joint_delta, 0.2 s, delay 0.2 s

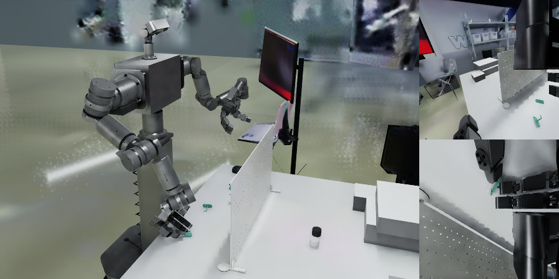R joints 157 -74 -70 48 -146 -66 -28, 270 -261 19, 75 1 -66, -8 -99 -9, 17, tips -108 -55 139, -104 -73 136, -79 -87 134, -51 -80 42, -35 -101 42. L joints -92 -60 -142 82 -97 -146 -18, 338 444 340, 92 0 -39, 14 -94 32, 168, tips -105 4 160, -204 187 112, -182 211 113, -47 84 41, -29 104 40. Camera 898 -1679 1015, -32 88 -34, 94 34 0

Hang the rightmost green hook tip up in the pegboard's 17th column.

R498500501497499498501487t499496496i498500488m517522474r500500500l500500500 Lt500500500i500500500m500500500r500500499l500500499
